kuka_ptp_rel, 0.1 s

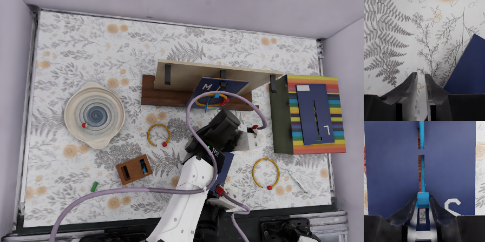R joints 77 120 94 -76 43 105, 168 27 81, 64 -30 -70, -39 -92 4, 12. L joints -38 115 80 -21 31 36, 334 -36 65, 7 -70 -71, -99 -11 1, 9. Camera 315 218 702, 12 -19 -97, -1 -98 19

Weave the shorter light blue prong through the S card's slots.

R: PTP_REL {A1 -0.02, A2 0.44, A3 0.12, A4 -0.40, A5 0.91, A6 0.43}
R: GRIP(0.0)
L: GRIP(9.7)
